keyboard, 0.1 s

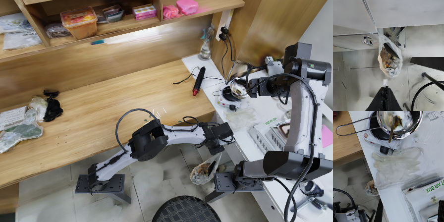R 373 549 442, 1 89 45, 100 -1 1, 94. L 256 863 338, 42 90 13, 29 1 -96, 2. Camera 857, 0 84 54, 100 0 0

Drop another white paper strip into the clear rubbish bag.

L> a1 x2
